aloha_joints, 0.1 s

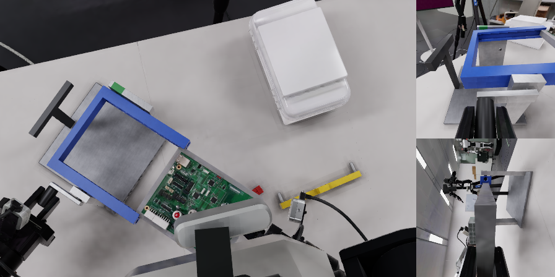R joints 23 -33 39 -97 2 -42 -3, 118 -67 181, 72 69 -7, -5 -5 -100, 15. L joints 9 24 17 -87 -70 -63 17, 257 285 156, 64 -67 -37, -72 -69 0, 22. Camera 124 -9 1177, 17 -4 -98, -23 -97 0
[0.157, 0.425, 0.301, -1.510, -1.217, -1.104, 0.290, 0.25, 0.407, -0.573, 0.679, -1.692, 0.040, -0.733, -0.057, 0.17]

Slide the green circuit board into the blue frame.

[0.157, 0.425, 0.301, -1.510, -1.217, -1.104, 0.290, 0.00, 0.382, -0.554, 0.684, -1.692, 0.042, -0.704, -0.053, 0.00]
